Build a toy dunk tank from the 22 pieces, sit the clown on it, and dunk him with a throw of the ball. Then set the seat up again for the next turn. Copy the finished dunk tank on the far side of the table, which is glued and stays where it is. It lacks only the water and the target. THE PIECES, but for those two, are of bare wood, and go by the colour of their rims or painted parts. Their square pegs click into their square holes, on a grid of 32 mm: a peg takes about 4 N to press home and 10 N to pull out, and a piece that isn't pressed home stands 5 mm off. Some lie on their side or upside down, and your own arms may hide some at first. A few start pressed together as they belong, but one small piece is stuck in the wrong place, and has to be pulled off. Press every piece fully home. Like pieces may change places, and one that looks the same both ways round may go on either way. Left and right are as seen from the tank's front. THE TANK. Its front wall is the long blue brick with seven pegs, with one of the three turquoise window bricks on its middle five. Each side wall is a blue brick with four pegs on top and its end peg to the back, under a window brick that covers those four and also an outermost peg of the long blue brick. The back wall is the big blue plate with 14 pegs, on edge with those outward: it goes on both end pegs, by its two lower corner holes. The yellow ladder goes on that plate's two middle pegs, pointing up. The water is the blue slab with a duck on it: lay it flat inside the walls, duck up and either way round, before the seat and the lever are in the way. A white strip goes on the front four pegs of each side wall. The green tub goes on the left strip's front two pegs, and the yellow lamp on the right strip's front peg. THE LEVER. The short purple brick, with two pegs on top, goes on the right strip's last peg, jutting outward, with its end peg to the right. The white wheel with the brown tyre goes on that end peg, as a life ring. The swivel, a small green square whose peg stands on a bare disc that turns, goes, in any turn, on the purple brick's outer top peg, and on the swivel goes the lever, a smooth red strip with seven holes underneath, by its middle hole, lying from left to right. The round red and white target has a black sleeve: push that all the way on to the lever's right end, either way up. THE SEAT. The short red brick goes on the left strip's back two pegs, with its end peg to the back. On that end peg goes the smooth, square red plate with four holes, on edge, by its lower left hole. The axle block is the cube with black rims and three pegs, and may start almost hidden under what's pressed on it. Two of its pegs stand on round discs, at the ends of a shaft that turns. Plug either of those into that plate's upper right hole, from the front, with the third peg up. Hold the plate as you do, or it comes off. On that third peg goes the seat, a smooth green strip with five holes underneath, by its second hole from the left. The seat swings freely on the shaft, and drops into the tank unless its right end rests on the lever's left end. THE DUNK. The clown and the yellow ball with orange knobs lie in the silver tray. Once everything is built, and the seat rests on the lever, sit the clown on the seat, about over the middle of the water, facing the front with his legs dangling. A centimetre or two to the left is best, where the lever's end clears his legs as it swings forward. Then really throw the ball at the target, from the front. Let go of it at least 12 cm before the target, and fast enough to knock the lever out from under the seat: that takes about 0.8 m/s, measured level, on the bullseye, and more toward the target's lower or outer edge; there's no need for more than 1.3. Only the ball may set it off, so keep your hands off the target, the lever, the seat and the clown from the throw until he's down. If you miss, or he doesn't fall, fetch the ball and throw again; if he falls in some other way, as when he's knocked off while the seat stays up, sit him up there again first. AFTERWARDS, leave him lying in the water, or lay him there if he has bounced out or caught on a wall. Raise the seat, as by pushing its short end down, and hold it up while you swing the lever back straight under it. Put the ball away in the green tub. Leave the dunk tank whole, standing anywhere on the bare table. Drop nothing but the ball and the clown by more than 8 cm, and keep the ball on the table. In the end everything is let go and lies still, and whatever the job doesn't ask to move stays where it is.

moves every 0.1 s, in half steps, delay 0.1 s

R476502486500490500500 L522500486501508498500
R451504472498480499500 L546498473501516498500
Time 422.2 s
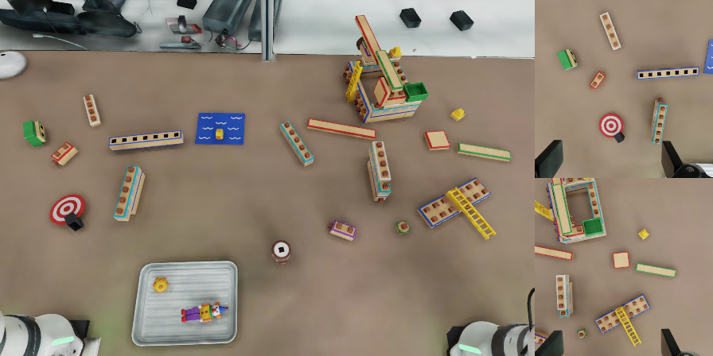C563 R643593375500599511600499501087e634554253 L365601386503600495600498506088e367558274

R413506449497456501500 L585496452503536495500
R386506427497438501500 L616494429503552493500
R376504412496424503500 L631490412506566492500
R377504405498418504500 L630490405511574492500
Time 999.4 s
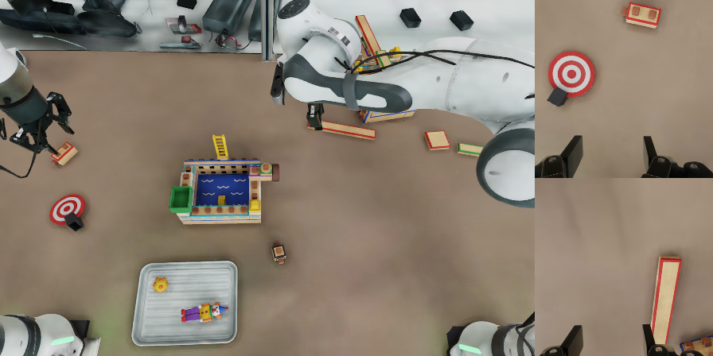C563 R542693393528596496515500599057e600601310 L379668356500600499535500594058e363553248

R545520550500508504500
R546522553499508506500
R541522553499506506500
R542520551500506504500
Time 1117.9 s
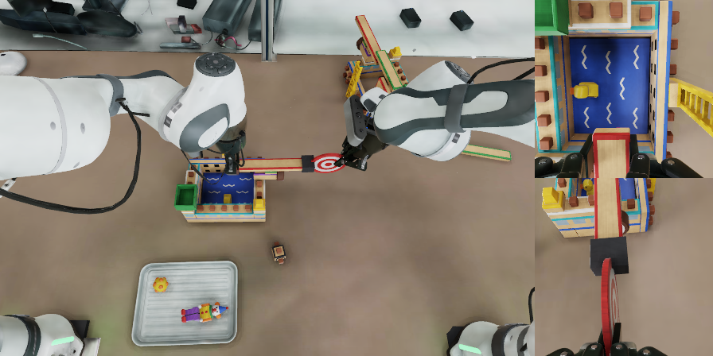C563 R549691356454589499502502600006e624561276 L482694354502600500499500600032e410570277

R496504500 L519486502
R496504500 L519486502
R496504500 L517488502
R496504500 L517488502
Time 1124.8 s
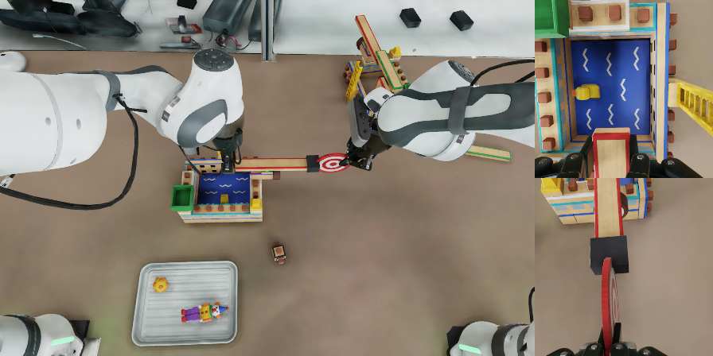C563 R552691357457590500502501600006e624560275 L479693354499600497499503600032e409570277

R460498505 L510498503
R462500504 L510500503
R462500504 L510500503
R462500504 L512500503
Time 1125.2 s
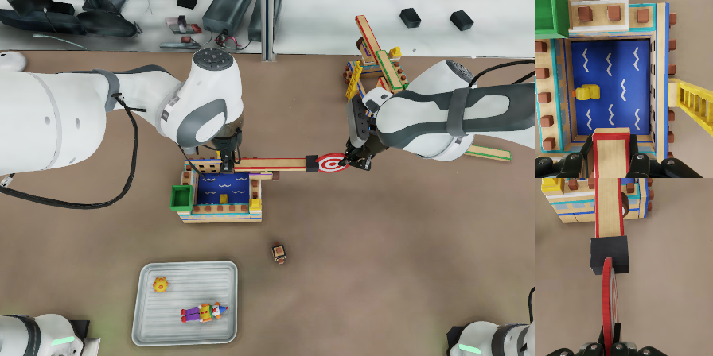C563 R552691357457591500501500600006e624560275 L478693354499600497500503600032e409570277

R464500505 L513500502
R464500505 L513500502
R464500505 L513500502
R464500505 L513500502
R464500505 L513500502
R464500505 L513500502
R469500505 L513500502
R472502507 L515498501
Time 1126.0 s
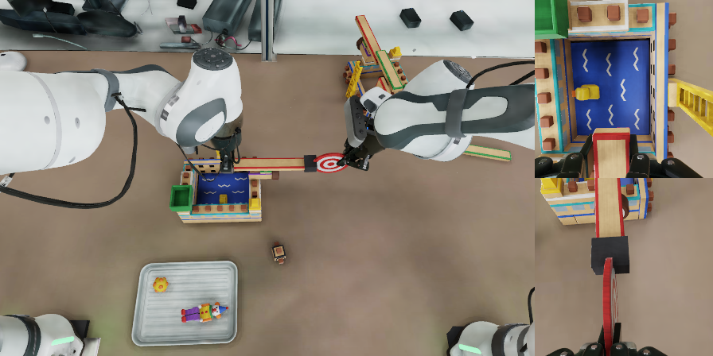C563 R550691357458591500502501600006e624560275 L478693354499600497499503600032e409570277

R477502507 L515498501
R478502505 L515498501
R480502506 L515498501
R480502506 L515498501
R481500507 L515498501
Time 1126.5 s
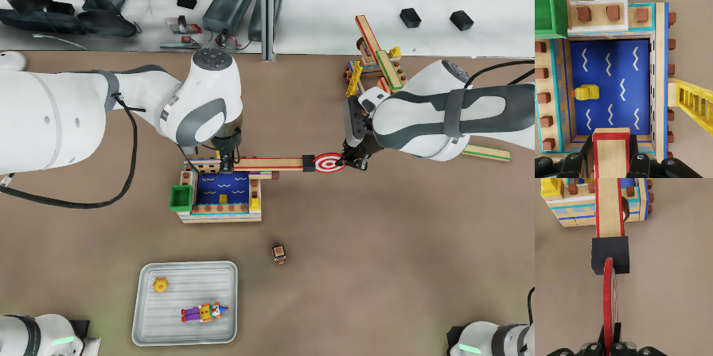C563 R549691357457590500502501600006e624561276 L478694354499600497499503600032e409570277

R482500505 L513498500
R484500506 L513498500
R487500505 L513498500
R487500505 L513498500
R487500505 L513498500
R487500505 L513496500
R487500505 L513496500
R487500505 L513496500
R487500505 L513496500
R487500505 L513496500
R487500505 L513496500
R480500504498498504494 L520496501
R472498502 L526494501503498495490
R466498501499498506494 L532494502503498495490
R460496501498498508494 L539492501503500493490
